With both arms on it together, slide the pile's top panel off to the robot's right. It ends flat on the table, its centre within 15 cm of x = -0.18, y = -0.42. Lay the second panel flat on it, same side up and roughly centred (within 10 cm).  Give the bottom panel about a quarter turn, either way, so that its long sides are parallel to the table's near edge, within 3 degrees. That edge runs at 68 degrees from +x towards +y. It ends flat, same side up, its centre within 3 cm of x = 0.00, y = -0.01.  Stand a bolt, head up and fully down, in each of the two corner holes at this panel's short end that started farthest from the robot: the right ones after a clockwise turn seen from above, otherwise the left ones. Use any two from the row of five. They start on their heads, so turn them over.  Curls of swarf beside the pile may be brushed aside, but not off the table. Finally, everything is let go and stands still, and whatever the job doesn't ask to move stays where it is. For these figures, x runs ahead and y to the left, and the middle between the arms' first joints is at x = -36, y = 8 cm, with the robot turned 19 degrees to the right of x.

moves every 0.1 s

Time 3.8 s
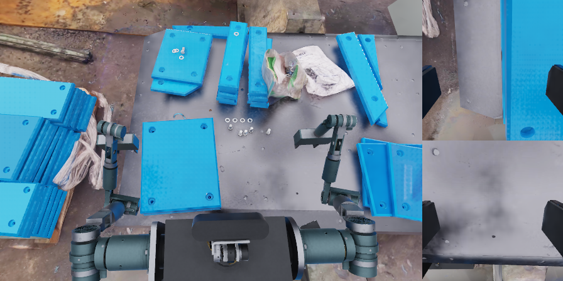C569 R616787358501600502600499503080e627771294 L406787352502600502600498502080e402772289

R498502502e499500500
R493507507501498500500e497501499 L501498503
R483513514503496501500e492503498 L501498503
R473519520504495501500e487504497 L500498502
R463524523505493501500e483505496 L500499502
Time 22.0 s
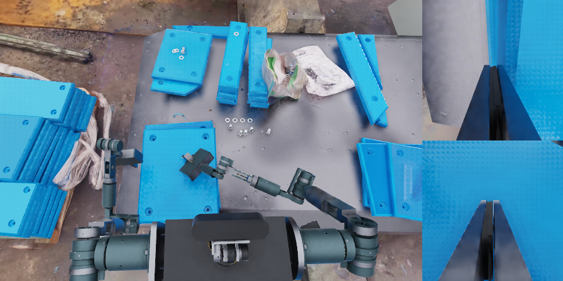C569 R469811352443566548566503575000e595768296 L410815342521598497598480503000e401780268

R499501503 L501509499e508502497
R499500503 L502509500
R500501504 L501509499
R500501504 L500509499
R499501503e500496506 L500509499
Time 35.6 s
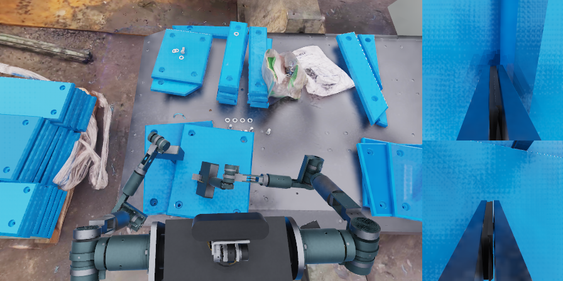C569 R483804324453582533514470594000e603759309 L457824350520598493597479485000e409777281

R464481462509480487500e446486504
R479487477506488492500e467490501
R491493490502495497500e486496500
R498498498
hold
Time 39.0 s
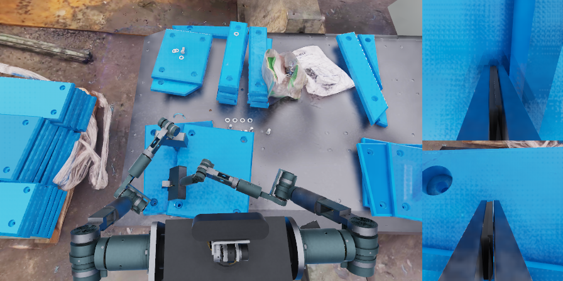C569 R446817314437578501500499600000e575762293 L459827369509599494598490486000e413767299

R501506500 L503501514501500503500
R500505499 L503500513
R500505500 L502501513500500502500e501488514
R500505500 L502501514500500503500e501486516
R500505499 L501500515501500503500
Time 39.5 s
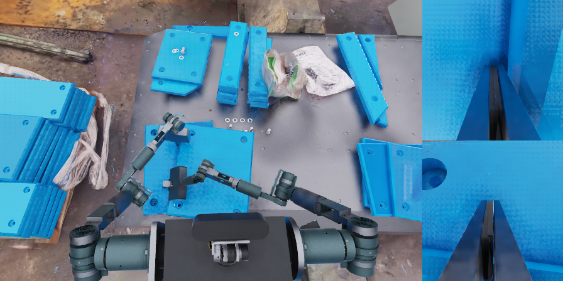C569 R446820315437578502501498600000e575762293 L460827376504600494599495485000e416761306

R500505499 L502500514
R500505500e502498505 L503500514500500502500
R500506499e502497505 L503501514500500503500
R501506500 L503501515501500503500
R500505500 L502500513e503483514
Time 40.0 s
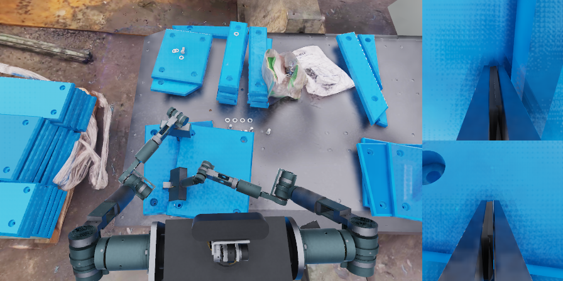C569 R446823314437578501500499600000e575762294 L462828383501600495599499486000e420755312

R503503500500500499500 L502499507e498488511
R506501499500500497500 L501499503
R505500499
R504500500500499499500 L502500500
R504500500500499499500 L502500499
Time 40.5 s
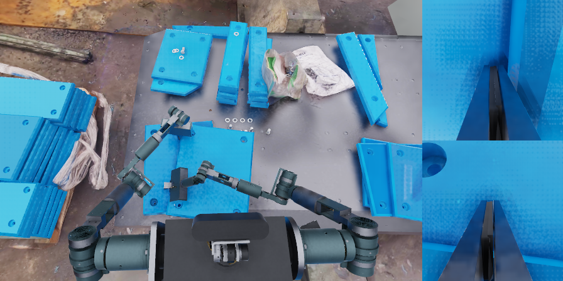C569 R448823314439579501500499600000e576762294 L462828385500600495599499485000e419752315

R504500500500500498500 L502500499e496495504
R503500499 L503500499e496494505
R504500499500499498500 L502500500
R505501499501498498500 L504500500
R504501499501498498500 L505500499
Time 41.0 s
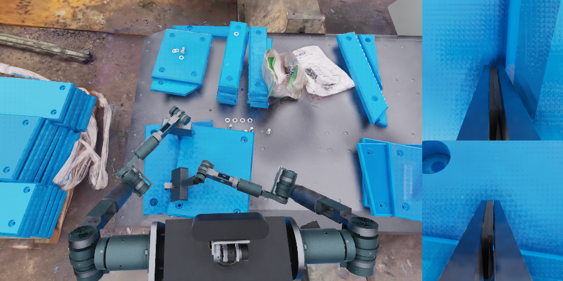C569 R449822313441581501499498600000e576761295 L463828385499600495599500486000e418751316

R505502499 L505500499
R505502499501499498500 L505500499
R505498500501498497500e501494508 L506497499e498494505
R505495500500498497500e500493510 L506495499e497493506
R507493500501498497500 L505494499
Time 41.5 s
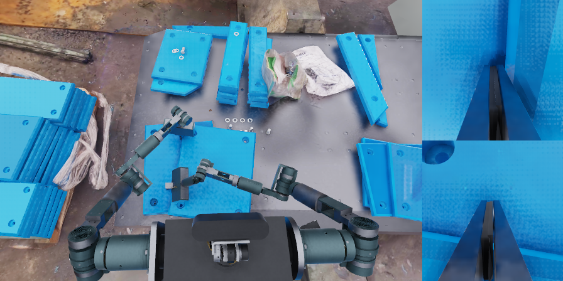C569 R451820313445583500496497600000e576759298 L465827384499600496599500486000e418749317

R507491499501498496500 L506493499
R508490499501498496500 L507492499
R508489500501497496500 L508492499
R508490500501497496500 L508493499
R508491499501497496500 L508493499e500492506
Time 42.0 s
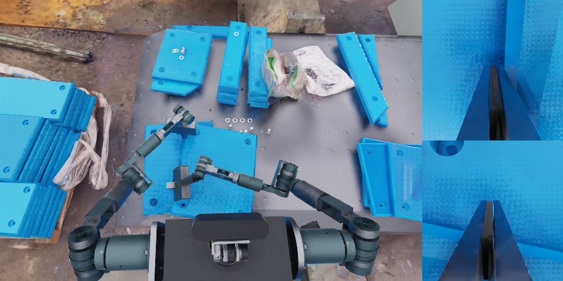C569 R456815312451587499491496599000e576757301 L468823384499600496599500486000e420748318

R509490499500496497500 L508493499e500492506
R507491500500496498500 L506494499
R508492500502497497500 L507495499
R510492499502496495500 L509494498
R508494499502497496500 L508495498
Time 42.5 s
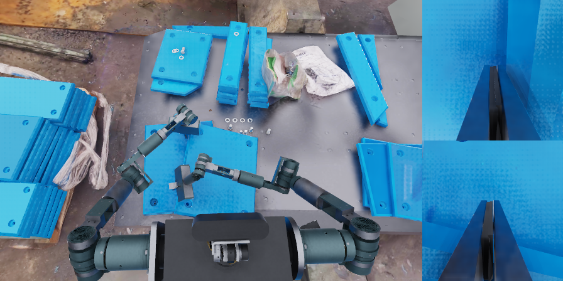C569 R461811311457590497484495599000e576754304 L473820383500600496599500486000e421746319

R508499498502497497500 L508500498
R510504496502495496500 L511503496
R511506496502494496500 L513504495500501501500
R510505496501495496500 L513504496
R510504496503494496500 L513504495
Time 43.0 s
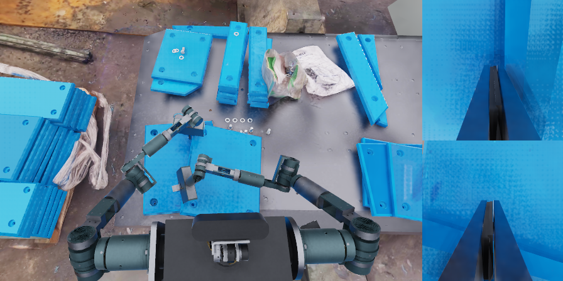C569 R466813309464593497475493596000e577753306 L478821382498600496599501485000e425746319

R510504495505491496500 L513503495
R511504495505489496500 L513503495
R511504496505489496500 L512504495
R510504495505489496500 L513504495
R511504494505489496500 L514503494
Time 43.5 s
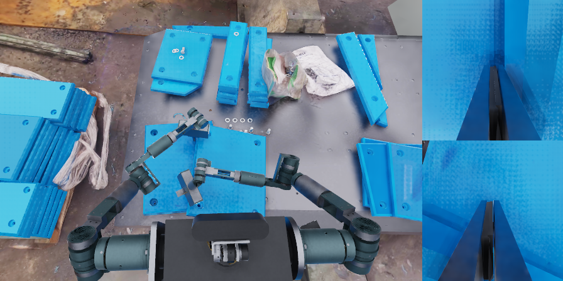C569 R472815307471596500456487589000e578751308 L484823380498600496599501485000e429746319

R511504494505489496500 L513503494
R511504495505488496500 L513503494
R511503495504488495500 L513503495
R512502494504488495500 L513502494
R511502494504487496500 L513502494
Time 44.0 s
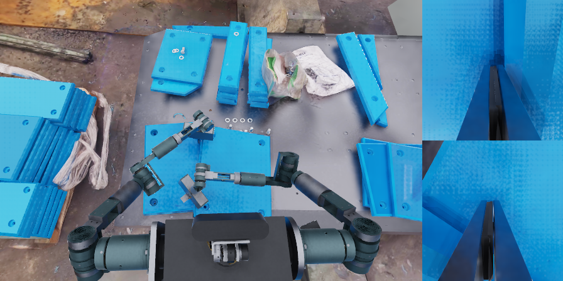C569 R478817304479598502436485575000e578749310 L489824378498600496599502486000e434745318

R512503494504487495500 L513503494
R512503495504488495500 L513503494
R511503494504487496500e501502499 L513502494
R512503494503487496500e502504498 L513502494
R512503493503487496500 L513502494
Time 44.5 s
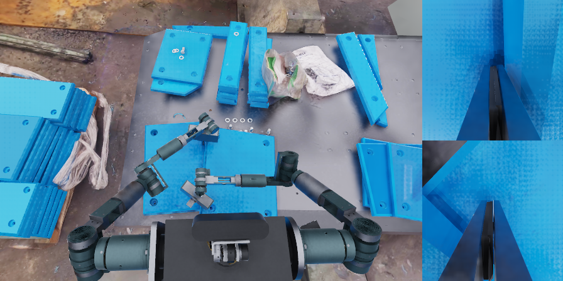C569 R484819301486599505419486556000e578749311 L495826375498600496599502486000e438745317

R512503494503487495500 L513502494
R512503494503488495500 L513502494
R512503494503488495500 L513502494
R512503494503487495500e500503497 L514502494501500499500
R512502494503487495500e500505496 L514502494501500498500
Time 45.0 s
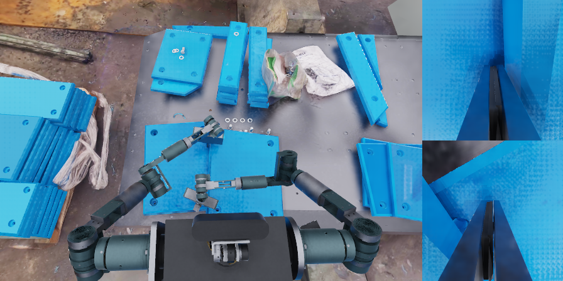C569 R491820298494599509407491535000e578748311 L501827373498600497599501486000e442744316

R512502493501487495500 L513502494500500497500
R512503494501487494500 L513502494500500496500
R512503494502488494500 L513502494501500496500
R512502494501492497500e505507496 L513501494501500496500
R513502495500495499500e511511495 L514501493501501496500
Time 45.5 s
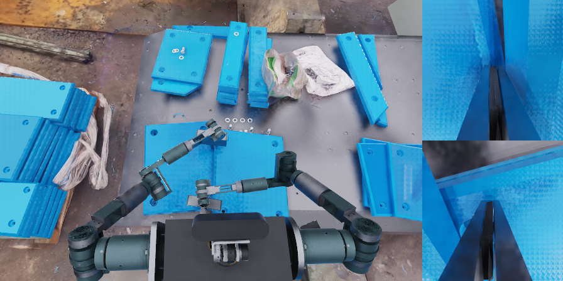C569 R498821295500599511401499515000e579749311 L508827371504600499599495487000e442747314

R514503494499497499500 L514500493501501496500
R511502495 L513500494501500497500
R511502496500499499500 L513499495501500497500
R513502495 L514499495501500496500
R513502495e514511495 L514499495502500496500
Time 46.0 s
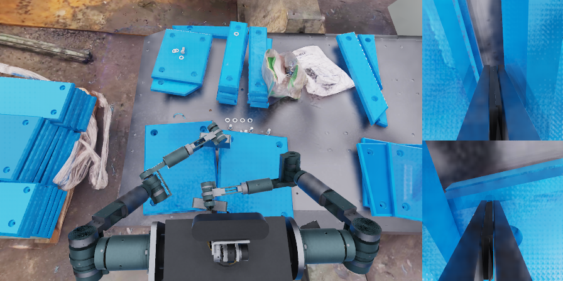C569 R504822293501599510401500513000e584752311 L514828369510599502599490487000e442750312

R511502496500499500500e513512494 L513499495502500497500
R511503495 L513500495501500496500
R513502496 L514499495500500495500
R514502495 L512499495500500495500
R512502496 L510500495500500496500
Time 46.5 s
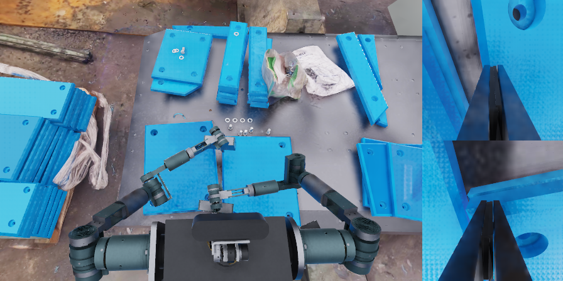C569 R510823290501599510401500512000e590755310 L522827366518598503597482486000e442752310

R512502496e513508496 L511500496500500497500
R513502496500499500500e514509495 L512500496500500497500
R514502495 L512500495500500496500
R513501497 L510500496500500496500
R506501501 L503500492500499500500
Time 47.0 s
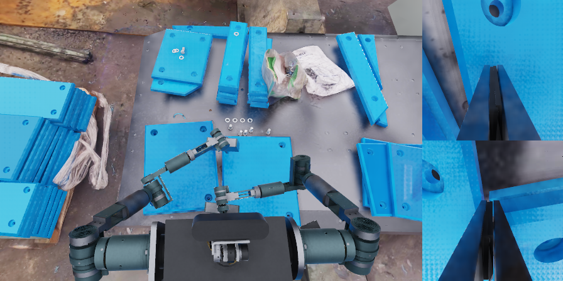C569 R516824289501599510401500511000e596758309 L527827364524597504596477486000e443754308

R500500505 L497500488499499503500
R499500507 L495500486499500503500
R498500507 L495499487499500503500
R498500507e501503497 L494500487498500503500
R499499507e502504497 L495499487499500503500
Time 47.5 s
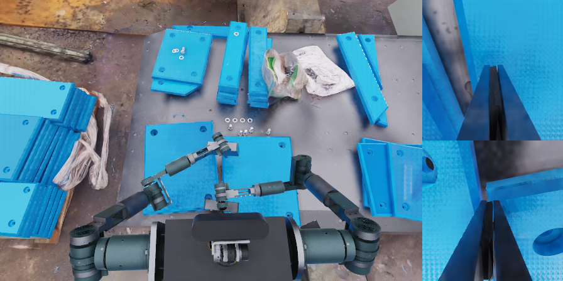C569 R516824292501599510401500511000e596758309 L525826357519598501597482487000e442756306

R499500505 L496500488499500502500
R499500506 L496500488499500502500
R499500507 L495500488499500503500
R499500507 L495500488499500503500
R498500506 L496499490499500502500
